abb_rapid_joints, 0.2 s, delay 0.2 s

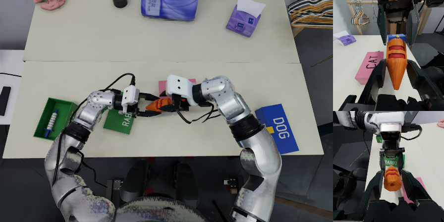R joints -86 -34 62 30 49 27 68, 317 61 180, -15 78 -61, 99 14 -7, 38. L joints -41 55 -38 20 -54 -4 -69, 314 77 137, 14 -97 -19, -99 -15 3, 40. Camera 146 34 691, 27 2 -96, 19 -98 3
T_ROB_R: MoveAbsJ [-86.4,-33.8,61.6,29.6,49.3,26.9,67.8], vmax, fine, tool0;
T_ROB_R: g_MoveTo 37.9;
T_ROB_L: MoveAbsJ [-41.4,54.8,-37.6,19.8,-54.0,-4.3,-68.8], vmax, fine, tool0;
T_ROB_L: g_MoveTo 40.0;

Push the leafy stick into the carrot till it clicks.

T_ROB_R: MoveAbsJ [-88.2,-42.2,58.8,20.9,54.0,36.8,62.1], vmax, fine, tool0;
T_ROB_L: g_MoveTo 0.0;
